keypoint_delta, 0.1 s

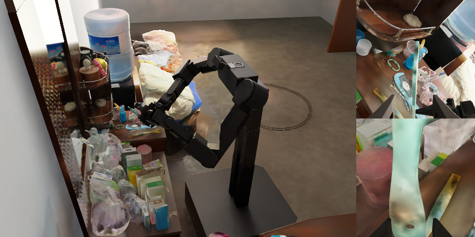R -168 1190 1674, -54 49 -69, -79 -2 61, 35. L -202 1015 1536, -63 31 72, 48 -57 67, 34. Base. Camera 1254, 0 56 83, 100 0 0

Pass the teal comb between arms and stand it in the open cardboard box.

R500500500496500503504500497 L495502505500497502496501495 B500500500
